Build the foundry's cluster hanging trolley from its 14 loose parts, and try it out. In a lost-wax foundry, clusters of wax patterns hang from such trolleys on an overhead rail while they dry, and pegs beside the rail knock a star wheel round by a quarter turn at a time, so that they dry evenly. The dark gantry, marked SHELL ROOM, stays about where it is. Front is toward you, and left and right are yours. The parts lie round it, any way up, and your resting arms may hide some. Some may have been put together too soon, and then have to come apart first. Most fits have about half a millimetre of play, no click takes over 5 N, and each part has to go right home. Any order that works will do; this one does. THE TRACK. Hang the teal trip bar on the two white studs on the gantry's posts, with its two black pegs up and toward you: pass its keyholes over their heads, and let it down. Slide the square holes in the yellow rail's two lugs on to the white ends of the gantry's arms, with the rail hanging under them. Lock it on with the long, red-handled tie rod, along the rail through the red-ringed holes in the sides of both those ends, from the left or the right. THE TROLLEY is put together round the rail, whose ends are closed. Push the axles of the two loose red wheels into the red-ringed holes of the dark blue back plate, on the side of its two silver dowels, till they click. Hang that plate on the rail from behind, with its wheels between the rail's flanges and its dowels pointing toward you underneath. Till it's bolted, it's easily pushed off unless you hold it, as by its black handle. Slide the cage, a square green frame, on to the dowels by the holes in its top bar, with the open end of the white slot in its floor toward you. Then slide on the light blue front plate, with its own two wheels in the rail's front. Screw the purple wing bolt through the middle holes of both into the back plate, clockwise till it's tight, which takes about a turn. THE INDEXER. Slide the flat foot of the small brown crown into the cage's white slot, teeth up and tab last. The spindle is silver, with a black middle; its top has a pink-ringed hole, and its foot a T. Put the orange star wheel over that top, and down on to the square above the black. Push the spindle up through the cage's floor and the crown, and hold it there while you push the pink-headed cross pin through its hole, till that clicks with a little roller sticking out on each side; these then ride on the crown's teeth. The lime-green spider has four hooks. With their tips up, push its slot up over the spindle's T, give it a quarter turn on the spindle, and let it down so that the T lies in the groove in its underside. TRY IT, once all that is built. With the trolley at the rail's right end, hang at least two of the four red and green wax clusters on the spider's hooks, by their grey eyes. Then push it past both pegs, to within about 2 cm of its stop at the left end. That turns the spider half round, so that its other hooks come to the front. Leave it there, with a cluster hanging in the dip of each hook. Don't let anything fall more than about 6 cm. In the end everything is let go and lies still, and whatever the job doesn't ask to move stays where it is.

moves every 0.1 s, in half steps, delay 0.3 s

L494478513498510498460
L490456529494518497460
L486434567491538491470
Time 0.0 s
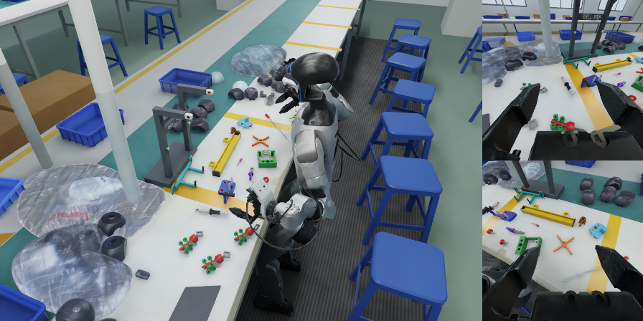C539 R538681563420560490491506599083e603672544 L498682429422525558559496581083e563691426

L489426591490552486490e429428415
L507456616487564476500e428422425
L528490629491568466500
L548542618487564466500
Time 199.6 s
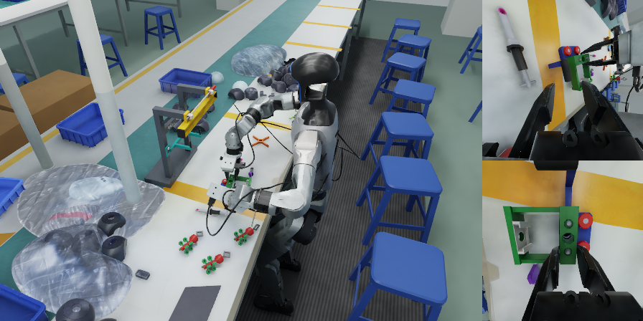C539 R491716485495596474402500521022e521658526 L493707457487564576536431563037e536665407

R502504498
hold
hold
hold
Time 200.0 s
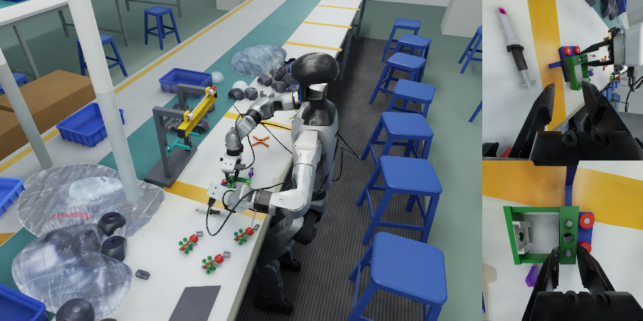C539 R491718485494596474402500521022e521659526 L493707457487564576536431563037e536665407

hold
hold
hold
R502502500500498500514
R502502500500498500507
R502502500500498500506
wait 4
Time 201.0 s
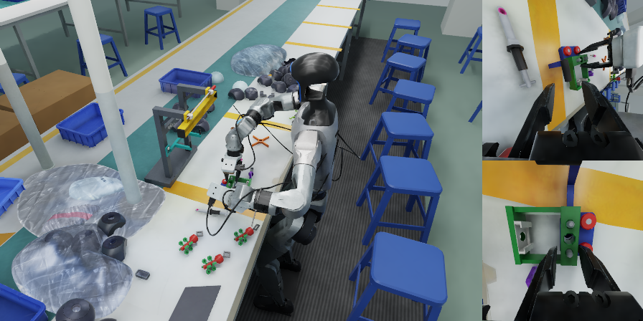C539 R492718485495596474402500520030e521659526 L493707457487564576536431563037e536665407

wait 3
R499490504
R499478506
R501470508
R506466503
R508454503
R509444505
R503418482488498514494
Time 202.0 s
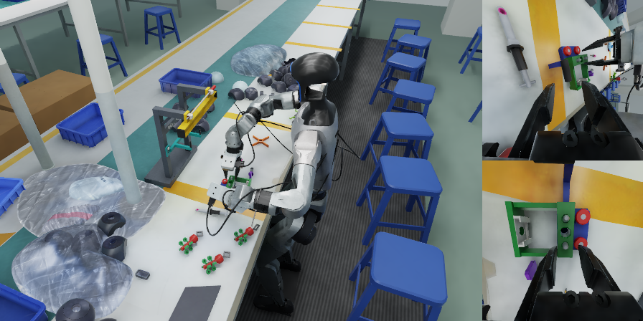C539 R491715487493597476402498520030e521657527 L493707457487564576536431563037e536665407

R498400457480496529494
R485380433469496546500
R472370427462498553500
R459362433456504556500
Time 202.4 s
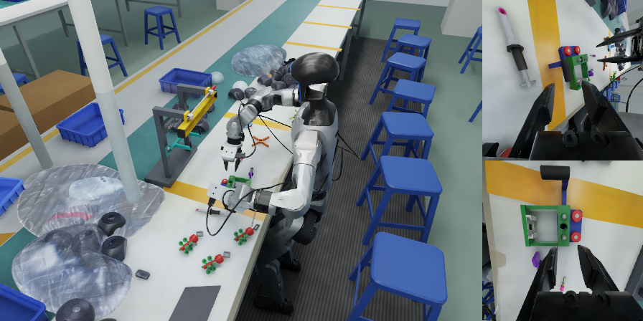C539 R491704487488596473402493520026e521653530 L493707457487564576536431563037e536665407

R456358441452506554500
R451352459448510551500
R447350472446514551500e503498510
R444346494443520548500e504502515
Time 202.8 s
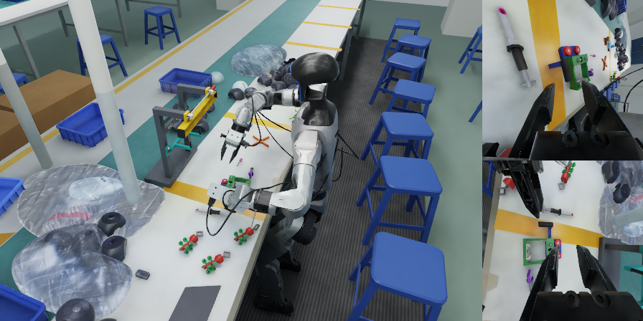C539 R486683475461580454408468523025e521652531 L493707457487564576536431563037e536665407

R450348507439520542500
R456350528438524538500
R455352546436528535500
R457360571437534531500
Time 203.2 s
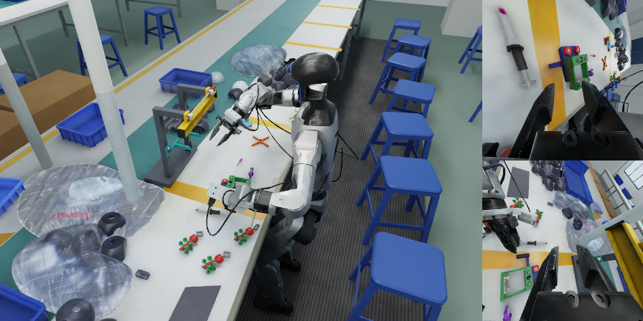C539 R476659472437548440423453543025e522653533 L493707457487564576536431563037e536665407

R461366585435538527500
R467382604436542521500
R473394617437542517500
R479414632439544513500
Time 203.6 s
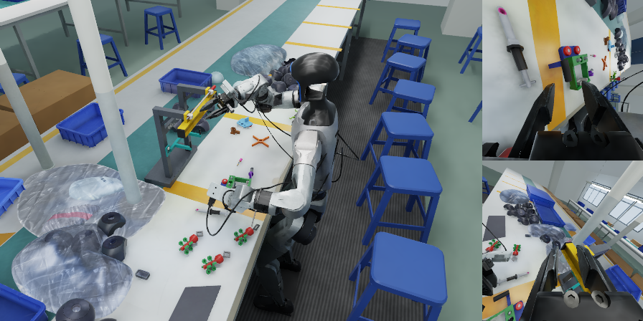C539 R468636480420512441442460571025e522656533 L493707457487564576536431563037e536665407

R486428637440546510500
R494450643443546504500
R497464645444546498500
R500480595464530499500
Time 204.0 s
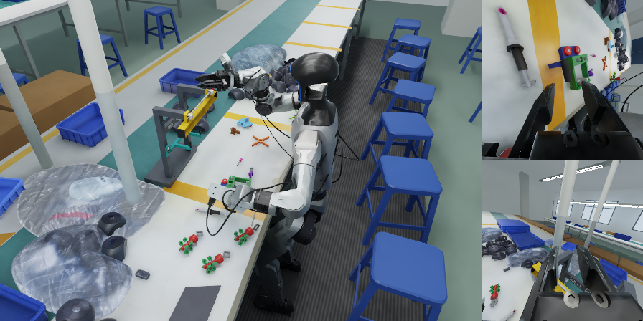C539 R463618500407485466467486594025e523658532 L493707457487564576536431563037e536665407

R501494536484510498500
hold
R500504488
R500502486
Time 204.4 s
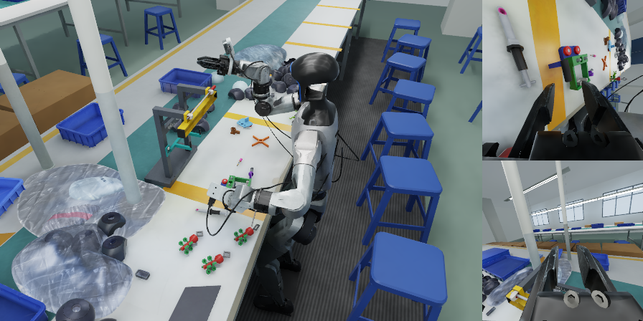C539 R463611522402478496492514599025e522658530 L493707457487564576536431563037e536665407

R502502486
R502502488
R501500490
R501498494
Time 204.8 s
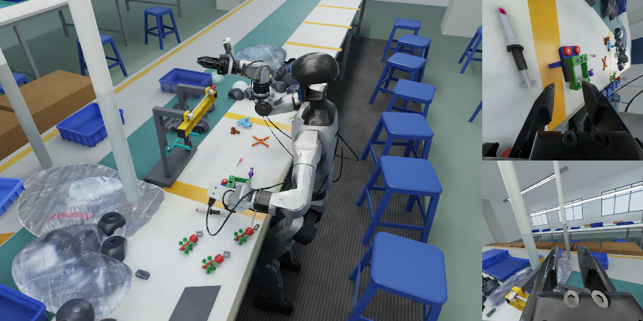C539 R463612523402479496493515599025e522658530 L493707457487564576536431563037e536665407

hold
hold
hold
hold
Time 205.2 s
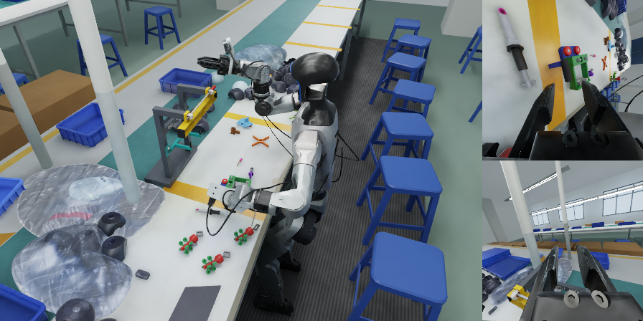C539 R463612522402479495492515599025e522658530 L493707457487564576536431563037e536665407

R502500553482518497500
R507498606464536497500
R513508645451546493500
R518518656449550491500
R520538654449550487500
R523548651452550485500
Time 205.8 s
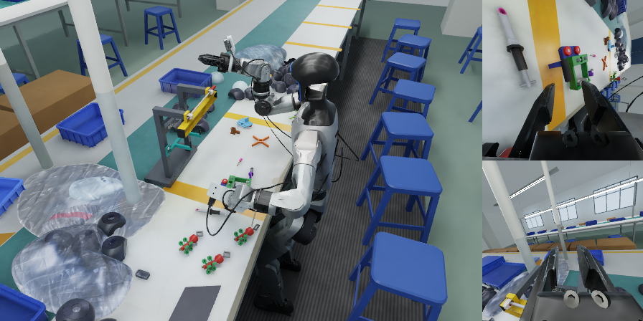C539 R464611535403481512506529595025e522658530 L493707457487564576536431563037e536665407

R528560643452550483500
R532566640454550483500
R537576633454550481500e508502525
R540582627456548482500e510502530
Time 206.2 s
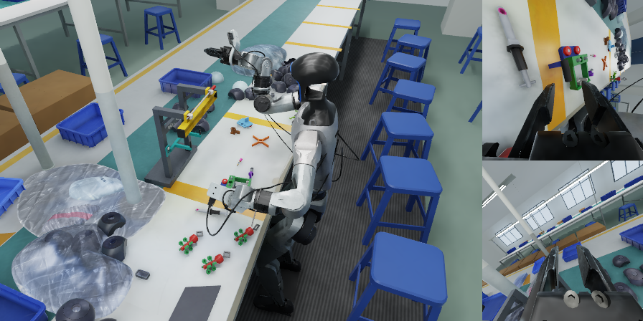C539 R467617558409494541532551580025e521656530 L493707457487564576536431563037e536665407

R541590611456546482500
R540598601456544482500
R549610598458548480500
R551616592459548478500
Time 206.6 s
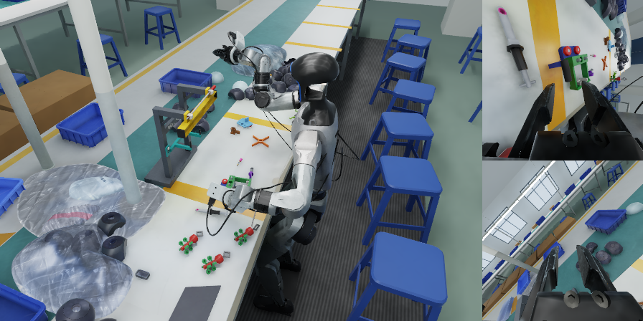C539 R474629581425518564558565550025e522656534 L493707457487564576536431563037e536665407

R553620578459546478500
R556622571459546478500
R559628555458544480500
R560630545458544480500
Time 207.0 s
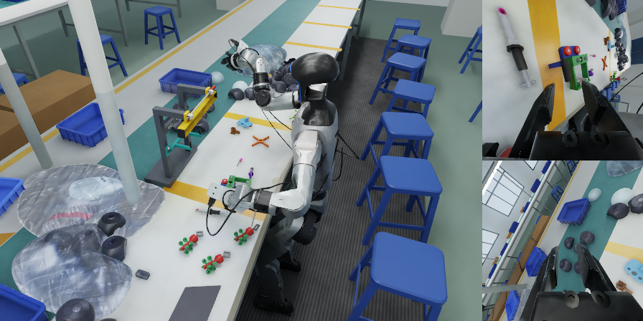C539 R483651599451547573576565509025e524657538 L493707457487564576536431563037e536665407

R561634527458542480500
R561636515456542480500
R559634494456540482500
R561632483456538482500
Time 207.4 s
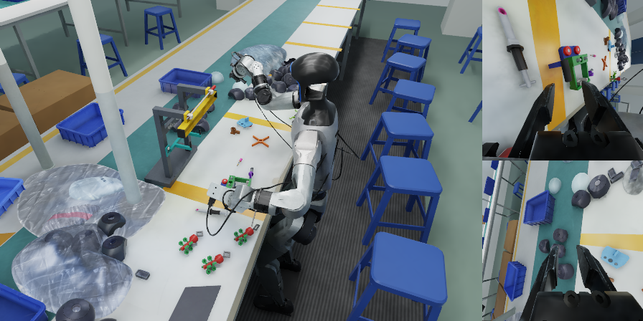C539 R493674607476571566580553473025e526659541 L493707457487564576536431563037e536665407

R554620461460532484500
R548610448461526488500
R535576453473518494500
R526552463480514497500
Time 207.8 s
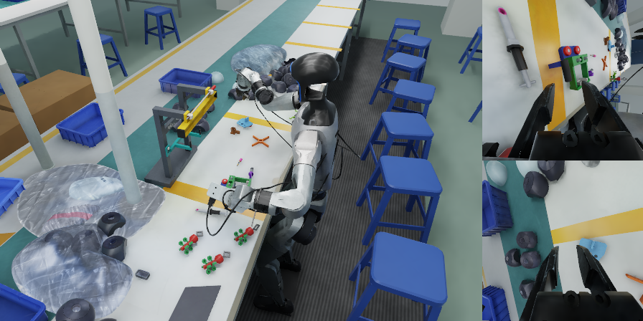C539 R501695604494587549576536446025e528662543 L493707457487564576536431563037e536665407

R512522484492506499500
R508506497
R505496505
R503496505
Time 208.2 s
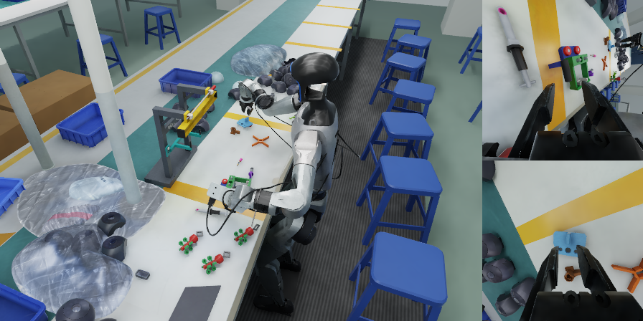C539 R507709595502594533571522433025e529666541 L493707457487564576536431563037e536665407

R503496505
R503496505
R503496505
R501496504
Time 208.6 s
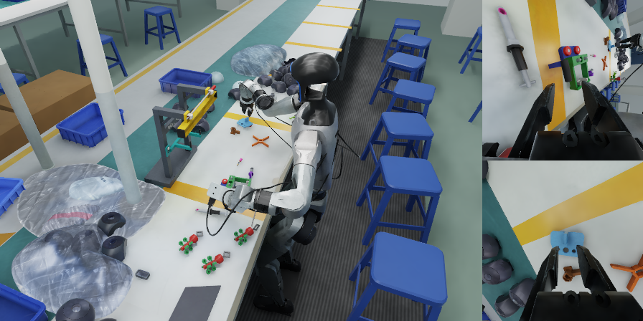C539 R507710595502595532571521432025e529667540 L493707457487564576536431563037e536665407

R500498502
hold
hold
hold
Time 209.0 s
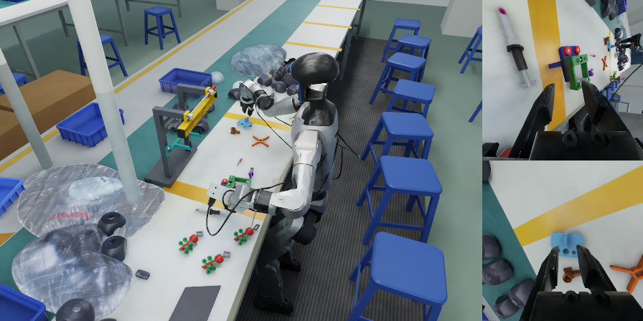C539 R508709596503594533571522433025e529667540 L493707457487564576536431563037e536665407

R498516502502500502500
R495530505503498505500
R494542511
R494546513
R496538514
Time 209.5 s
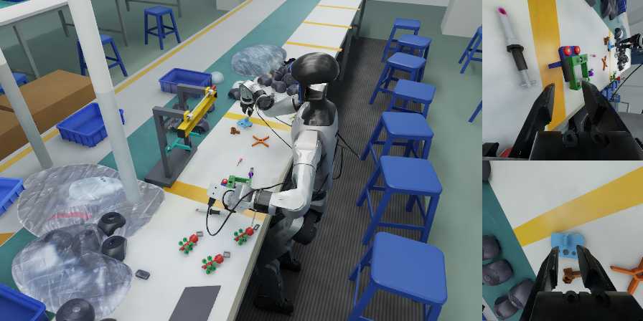C539 R508712596502594534571523433025e530668541 L493707457487564576536431563037e536665407

R499532508
R499518504
R502510500
R502502500500502500476
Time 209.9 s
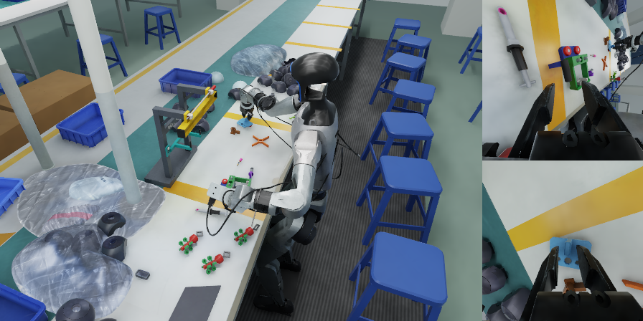C539 R507717598500594535572524435025e532668543 L493707457487564576536431563037e536665407

R502502500500502500476
R502502500500502500488
R502504500498500500490
R500504498498500500490
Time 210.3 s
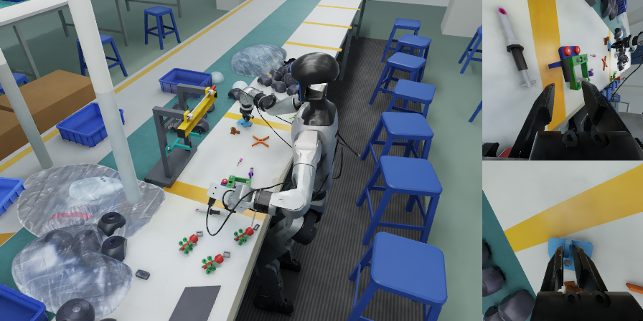C539 R507719598500594535572524434012e533668545 L493707457487564576536431563037e536665407

R500504498498500500490
R499504496
R499504496
R501502496
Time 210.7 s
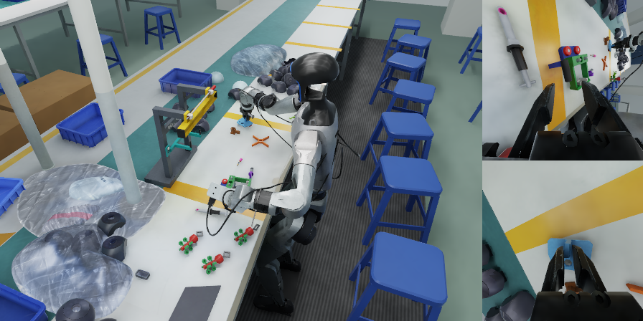C539 R507719599501594535571524434011e533668545 L493707457487564576536431563037e536665407

R501504496
R500502498
R500504498
R500504498
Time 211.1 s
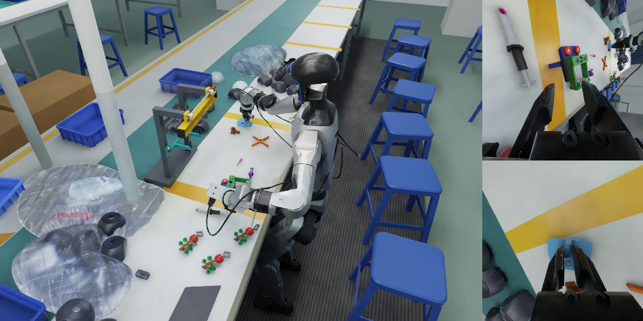C539 R507719599500594535571524434011e533668545 L493707457487564576536431563037e536665407

R500504498
R501504496
R500504498
R500502498 L500512512502498500500
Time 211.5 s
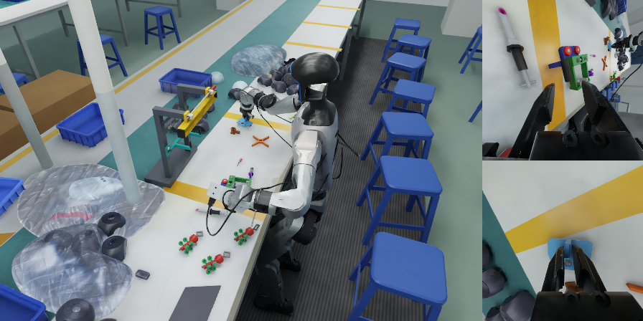C539 R507719599501594534571524434011e533668545 L493707457487564576536431563037e536665407

R500504498 L499524524504496501500
R500504498 L497532538
R500504498 L496534542
R501504496 L497530534
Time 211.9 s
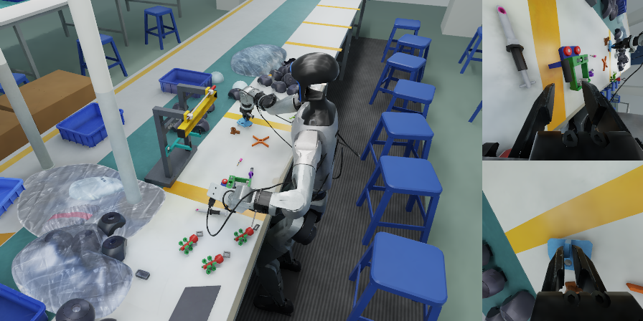C539 R507719599501594534571524434011e533667545 L492708458486563576535431563037e536666408

R501504496 L500528526
R501504496 L500518512
R500504498 L501512504
L502506500498500500463
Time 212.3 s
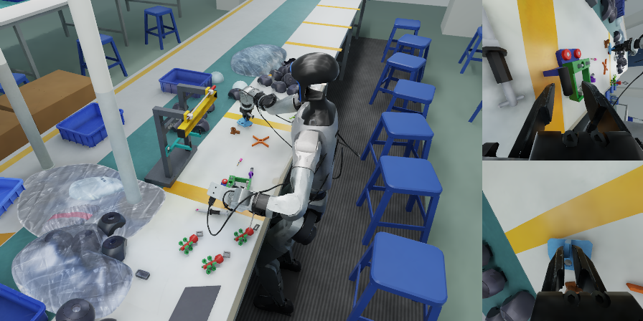C539 R507719599500594535571524434011e533667545 L491713465485562577535430562037e534672410

R500504498 L500504500500500500463
R500504498 L502504500500500500477
R501504496 L502502502500500500486
R501504496 L502500502500500500487
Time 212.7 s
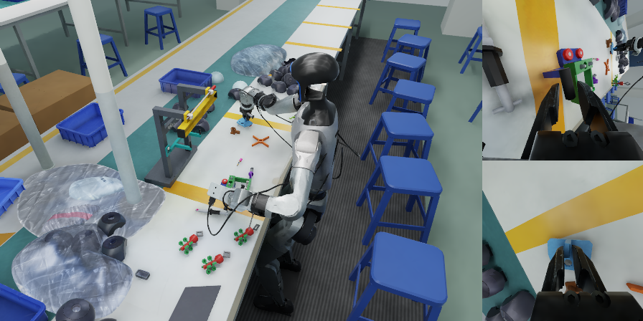C539 R507719599500594534571524434011e533667545 L491714465485562577535430563019e534673411

R500502498 L502500502500502500487
R500504498
R500504498
R500504498
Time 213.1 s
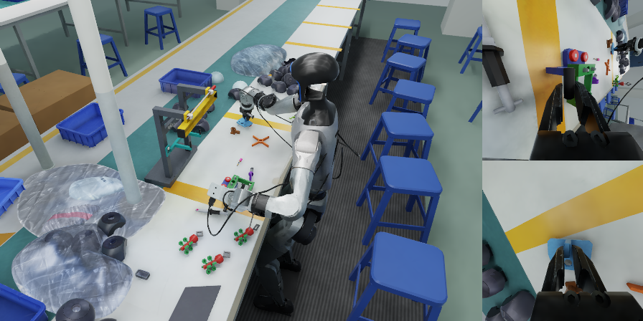C539 R507719599500594535571524434011e533667545 L491714465485562577535431563014e534673411

R501504496
R501504496
R500502498
R500504498
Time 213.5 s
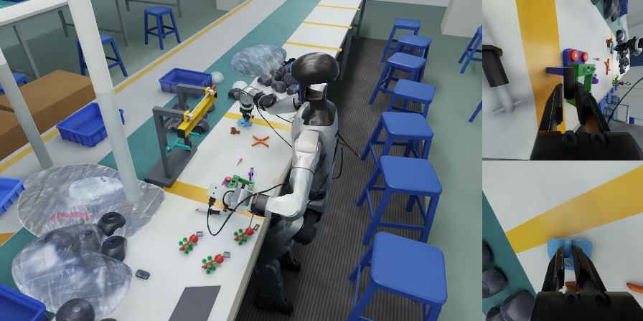C539 R507719599501594534571524434011e533667545 L491714466485562577535431563014e534673411

R500504498
R500504498
R501504496
R501504496
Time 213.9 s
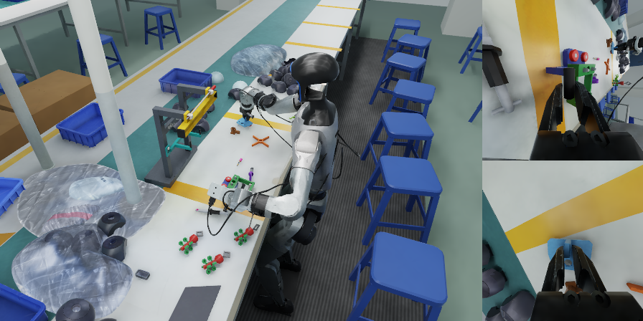C539 R507719599500594534571524434011e533667545 L491714466486562577535430563014e534673411

R501504496 L506484499
R500504498 L513468496
R502504498 L508434511506500513490
R500504498 L497406534514498530490
